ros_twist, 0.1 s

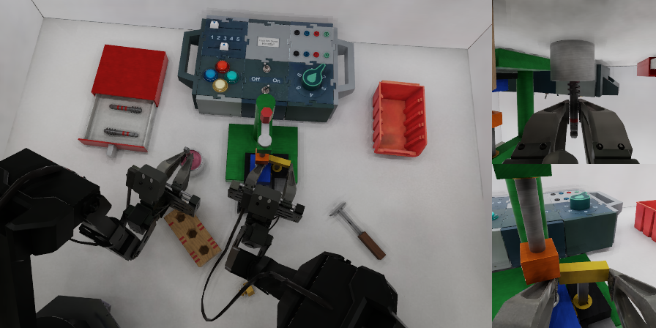R 367 -41 80, 95 -27 -15, -27 -96 1, 45. L 370 149 72, 89 -35 -28, 37 93 1, 10. Camera 154 16 774, 29 1 -96, 9 -100 1

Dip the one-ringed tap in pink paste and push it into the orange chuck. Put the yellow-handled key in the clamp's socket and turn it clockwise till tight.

right_twist: {linear: {x: 0.000, y: 0.000, z: 0.000}, angular: {x: 0.00, y: 0.00, z: 0.00}}
right_gripper: {position: 0.000}
left_twist: {linear: {x: 0.006, y: 0.006, z: 0.003}, angular: {x: 0.00, y: 0.00, z: 0.00}}
left_gripper: {position: 0.000}
